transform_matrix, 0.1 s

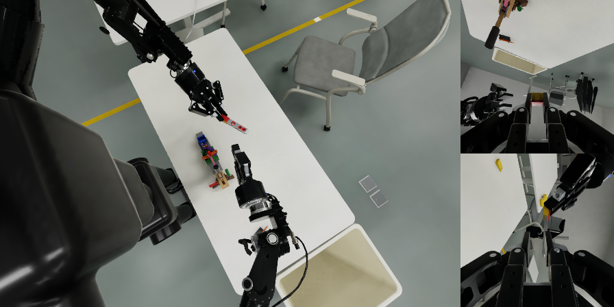R 356 -30 327, 19 94 -28, 13 26 96, 20. L 369 91 319, 29 -77 -57, 85 48 -22, 18. Camera 280 -142 846, 11 21 -97, 89 -46 0
right matrix: -0.974 0.128 0.187 0.356 0.215 0.263 0.941 -0.030 0.071 0.956 -0.284 0.327; gripper: 0.020
left matrix: -0.440 0.850 0.291 0.369 0.417 0.480 -0.772 0.091 -0.795 -0.219 -0.566 0.319; gripper: 0.018

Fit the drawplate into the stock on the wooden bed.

right matrix: -0.974 0.128 0.187 0.356 0.215 0.262 0.941 -0.030 0.072 0.956 -0.283 0.327; gripper: 0.019
left matrix: -0.402 0.882 0.244 0.364 0.413 0.413 -0.812 0.074 -0.817 -0.226 -0.530 0.321; gripper: 0.003
